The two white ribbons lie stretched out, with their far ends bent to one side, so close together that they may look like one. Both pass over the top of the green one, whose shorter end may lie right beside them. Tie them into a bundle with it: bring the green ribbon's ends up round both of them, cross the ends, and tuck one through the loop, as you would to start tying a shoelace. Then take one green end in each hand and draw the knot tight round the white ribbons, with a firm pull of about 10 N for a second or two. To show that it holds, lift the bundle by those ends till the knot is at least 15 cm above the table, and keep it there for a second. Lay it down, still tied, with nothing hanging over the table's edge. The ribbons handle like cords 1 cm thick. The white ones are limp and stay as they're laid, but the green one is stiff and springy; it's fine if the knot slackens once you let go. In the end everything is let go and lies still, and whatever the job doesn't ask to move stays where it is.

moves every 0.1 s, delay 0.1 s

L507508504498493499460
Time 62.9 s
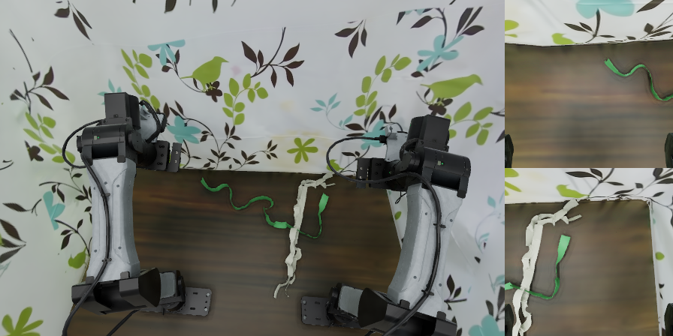C557 R577651343509587549599494492098 L445651353503587549600502490099

L513516509497485498460
L516524512496478498460
L513527513495473498469
L511526513494470498481
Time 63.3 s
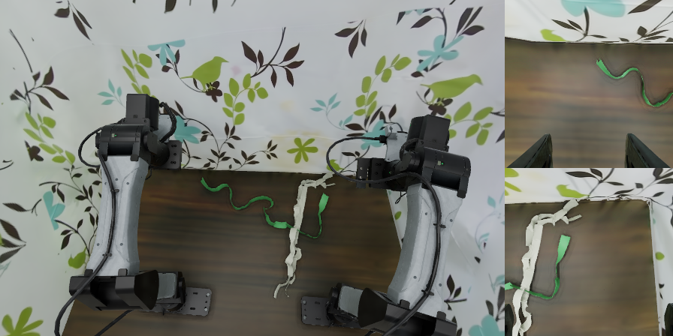C557 R577651343509587549599494492098 L452656356501589546600499499041

L511525514495469498495
L511525514496469498500
L511525514497469499500
L512525514497469499500
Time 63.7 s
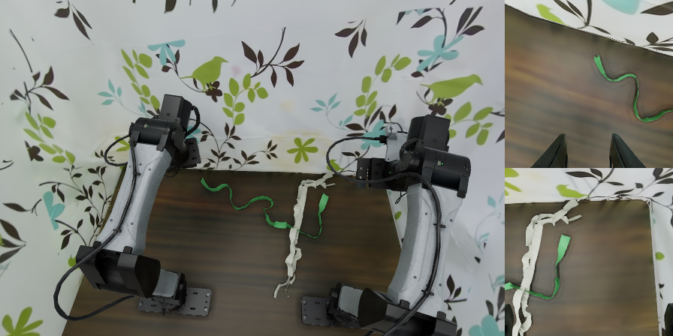C557 R577651343509587549599494492098 L459664360492592538597498525029

L512525514497470499500
L513524515497470499500
L513521515498470499500
L515518516499470499500
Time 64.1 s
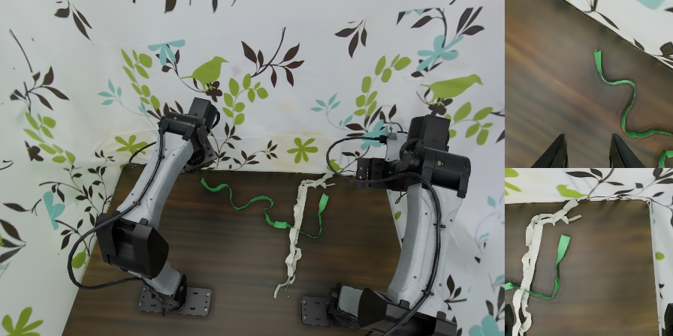C557 R577651343509587549599494492098 L465674365484595527586500550029

L515516516500471499500
L516516516499471499500
L516517516499471499500
L517518516499472499500
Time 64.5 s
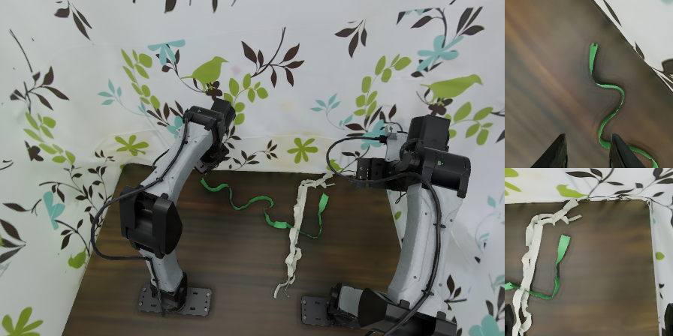C557 R577651343509587549599494492098 L471682370480596517570502572029

L517519515499472499500
L518519515499472499500
L519521515498472498500
L517524512499473498500
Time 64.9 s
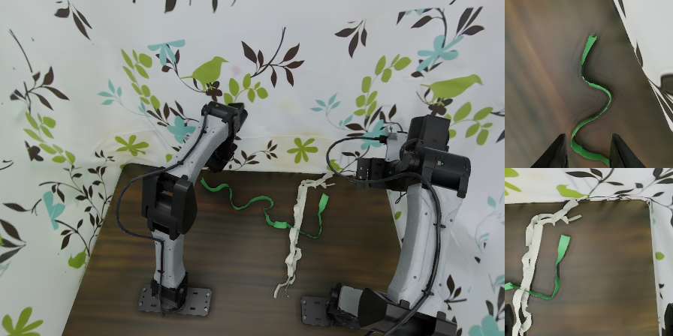C557 R577651343509587549599494492098 L476690375477597507548505588029

L515527510499473498500
L510528506499474498500
L507527505500476498500
L504522504501480499500
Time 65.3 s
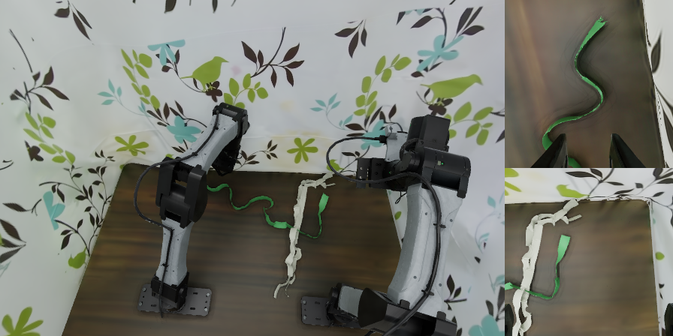C557 R577651343509587549599494492098 L479699378478597497524508597029

L501521501501484500500
L498521498499487500500
L496521497498489501500
L496518498498491501500
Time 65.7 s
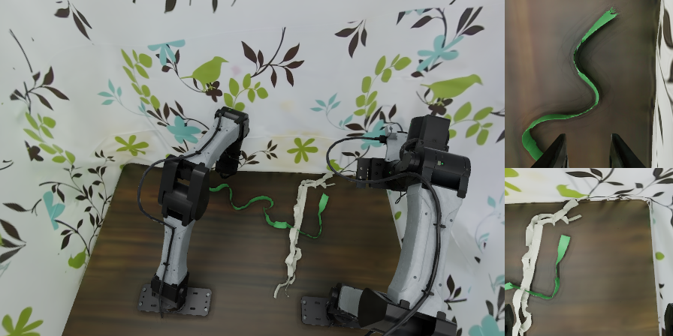C557 R577651343509587549599494492098 L480704379479598495509507599029

L495517498498493501500
L495516498499493501500
L494516498499493501500
L494515498498493501500
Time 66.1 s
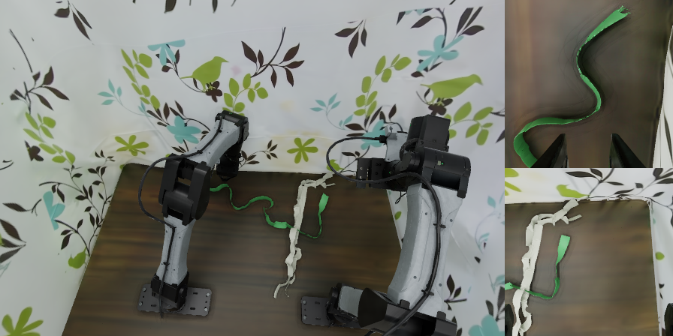C557 R577651343509587549599494492098 L480708378480598494502507600029

L494511499498495501500
L495509499498497501500
L496508499
L497508499
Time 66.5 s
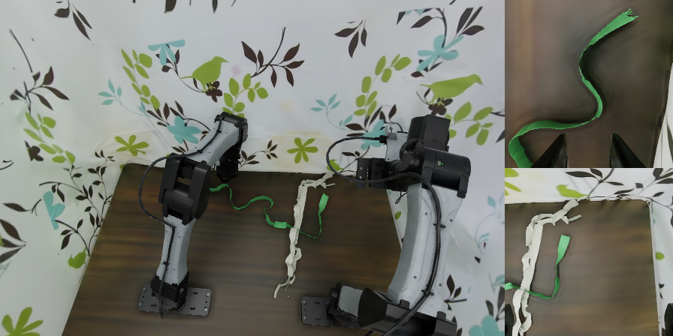C557 R577651343509587549599494492098 L479709378480598493498507600029

L496508499
L496508499
L497506499
L498503500
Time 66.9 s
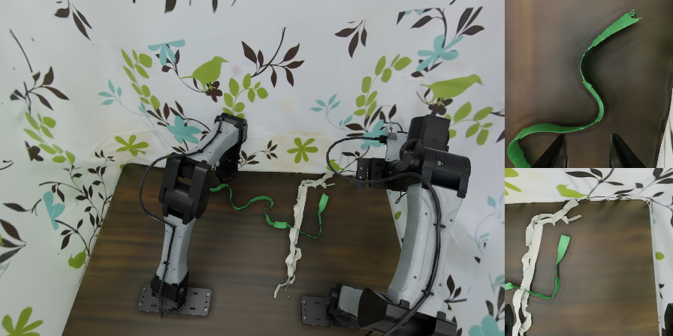C557 R577651343509587549599494492098 L479711378479597492497508600029

hold
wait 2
L497513500
L496523500
L494522497
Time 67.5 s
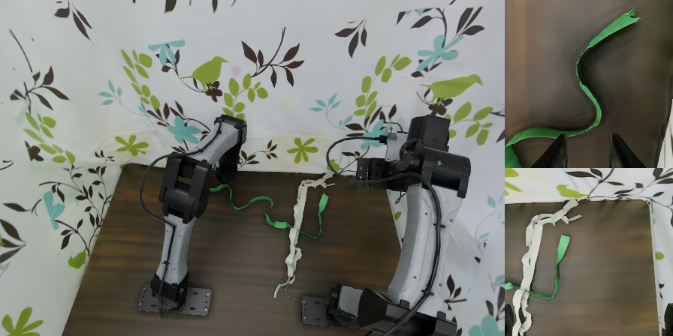C557 R577651343509587549599494492098 L478714379480598492497507600029

L495519497
L496516498
L496515498
L496512498
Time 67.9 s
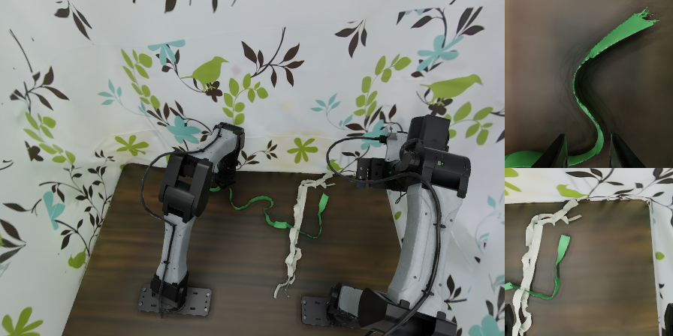C557 R577651343509587549599494492098 L477720378480598492496507600029

L497510499
L497508499
L497509499
L497509498
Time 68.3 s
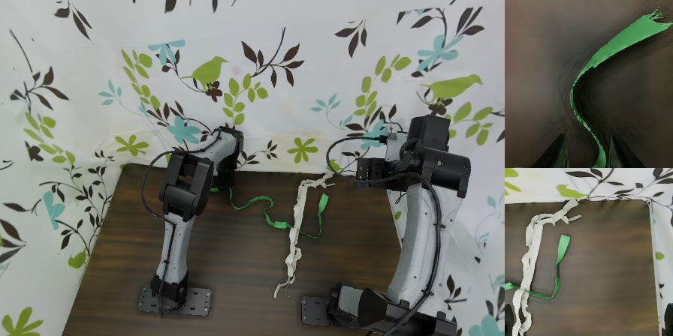C557 R577651343509587549599494492098 L476724378480598492495508600029

L497509498
L498506498
L498503499
L498502499
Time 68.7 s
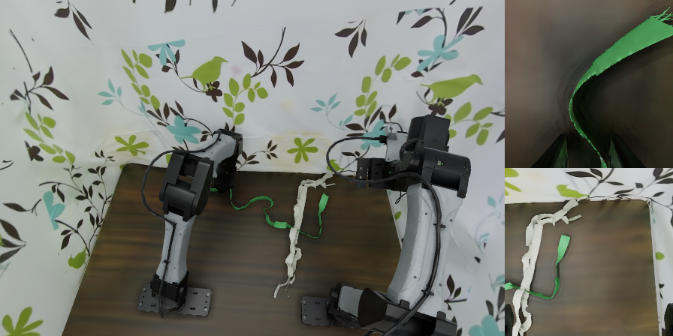C557 R577651343509587549599494492098 L476726378480598491495508600029

L498502499
L498502499
L498502499
L498502499
L498502499
L499502499
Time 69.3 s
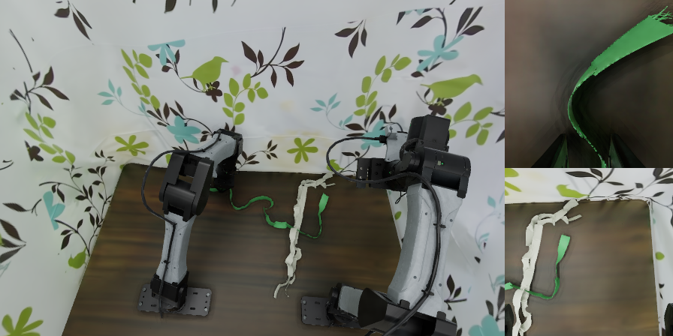C557 R577651343509587549599494492098 L476726378480598492497508600029

L499502499
L499502499
L499502499
L499502499
L499502499
L499502499500500500472
L499502499500500500472
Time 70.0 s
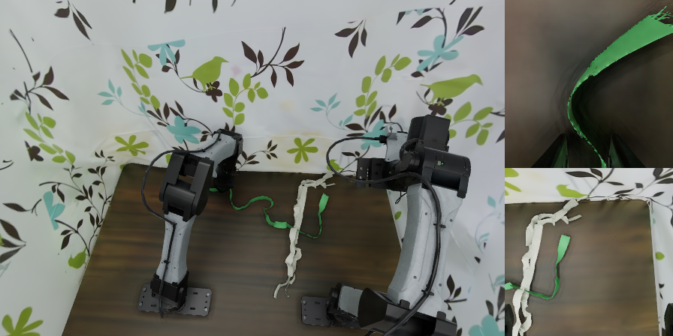C557 R577651343509587548599494492098 L476726379480598493497507600020

L500502495498500500491
L500502494498500500491
L500502494498500500491
L500497495
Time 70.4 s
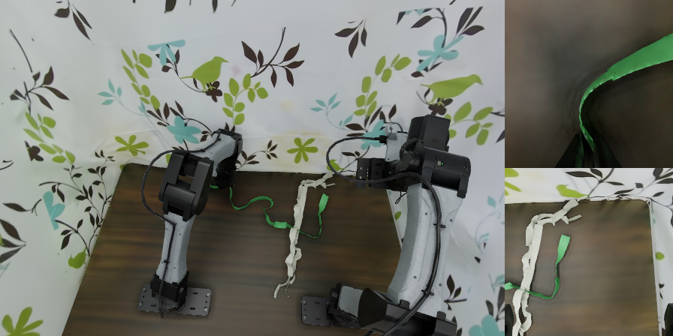C557 R577651343509587548599494492098 L476726380480598494497505600010

L501491496498502500491
L505482498499505499491
L508474501500508499491
L518466509504513496491
L525458516508516494491
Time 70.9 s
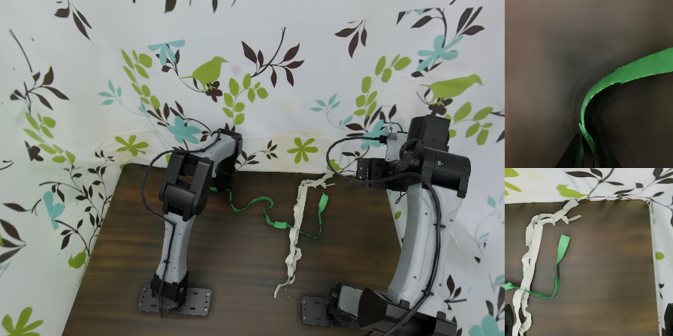C557 R577651343509587548599494492098 L475725377478597490501511599010

L534459518511521491491
L540460518512523489491
L544462518513525488491
L546464518514525488491
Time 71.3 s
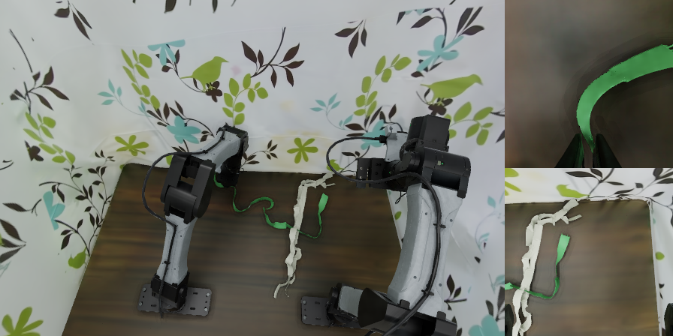C557 R577651343509587548599494492098 L482721378482598496520508598010

L547466515513526488491
L547466512512527488491
L547468509511528489491
L548468508510528490491
